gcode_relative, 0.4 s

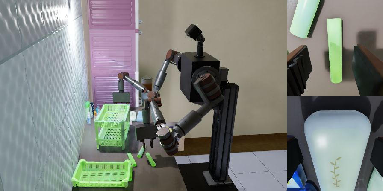R 480 -410 42, 2 16 -99, -99 13 0, 71. L 339 302 82, -5 2 -100, -99 -15 4, 40. Camera 528 1773 958, -10 -93 -34, -99 11 0

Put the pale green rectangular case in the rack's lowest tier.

T1 G91 G1 X-1.0 Y0.2 Z-0.9 A0.2 B0.2 C0.0 S65.9
